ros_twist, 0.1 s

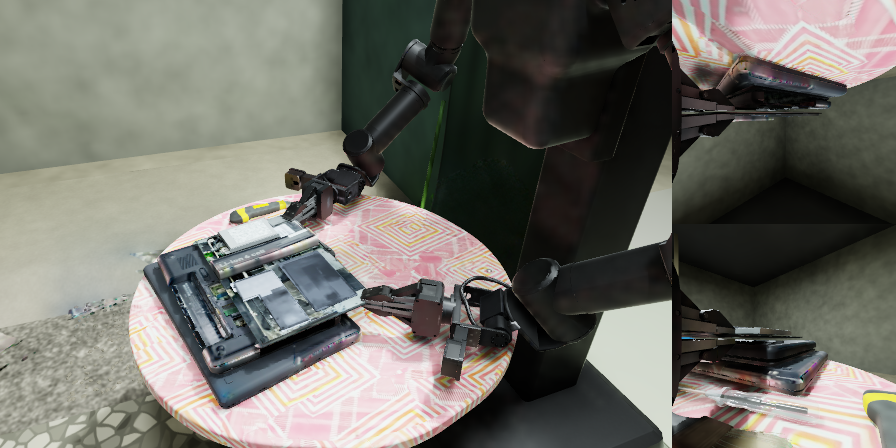R 392 -181 75, 81 58 -1, -1 0 -100, 7. L 338 118 75, 82 -57 -2, 2 0 100, 4. Camera 618 703 636, -29 -79 -54, -94 35 0

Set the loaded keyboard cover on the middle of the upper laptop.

right_twist: {linear: {x: 0.058, y: -0.035, z: -0.031}, angular: {x: 0.00, y: 0.00, z: 0.00}}
right_gripper: {position: 0.000}
left_twist: {linear: {x: 0.056, y: -0.030, z: -0.030}, angular: {x: 0.00, y: 0.00, z: 0.00}}
left_gripper: {position: 0.000}
